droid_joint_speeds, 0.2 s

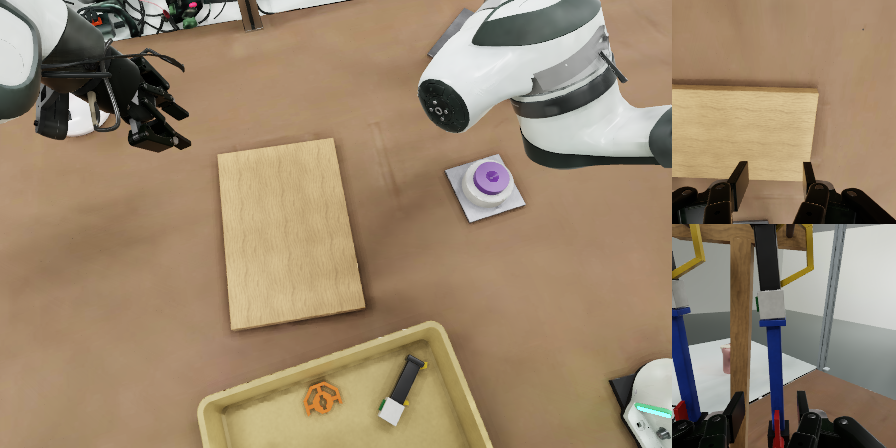R joints 47 12 -16 -123 -88 103 127, 624 -444 344, 63 -76 -12, -75 -65 12, 48. L joints -27 23 -2 -102 -26 131 -100, 577 146 211, -1 -37 -93, 100 -3 0, 50. Camera 156 3 778, 35 -8 -93, -24 -97 0

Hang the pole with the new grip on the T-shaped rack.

done
